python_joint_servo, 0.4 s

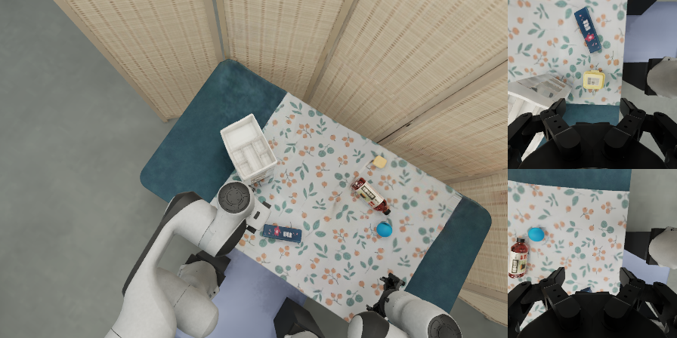R joints 1 -40 0 -154 -1 114 45, 332 -249 316, 0 -2 -100, -100 -2 0, 85. L joints -1 -39 1 -154 -1 113 45, 328 245 308, -2 -2 -100, -100 0 3, 85. Camera 316 193 1241, 15 9 -98, 54 -84 0
right.servo_j([0.013, -0.703, 0.007, -2.684, -0.020, 1.983, 0.788])
right.gripper.move(0.085)
left.servo_j([-0.012, -0.688, 0.010, -2.690, -0.016, 1.975, 0.783])
left.gripper.move(0.085)

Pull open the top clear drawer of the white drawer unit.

left.servo_j([0.063, -0.641, 0.090, -2.731, -0.030, 2.096, 0.754])
left.gripper.move(0.072)
